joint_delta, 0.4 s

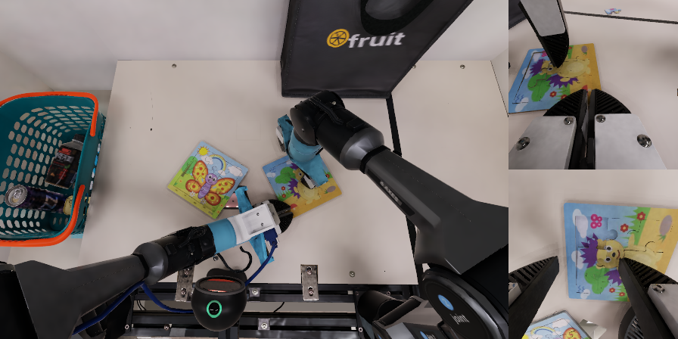R joints 27 109 -76 -3 61 91, 320 -122 28, 3 -3 -100, -87 -49 -2, 77. L joints -58 107 -32 17 -40 -6, 201 -95 21, 32 -80 -50, -93 -36 -2, 4. Camera 143 -26 585, 28 1 -96, 1 -100 -1

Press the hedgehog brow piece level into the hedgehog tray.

R490491509523491151502 L500516508501530498499
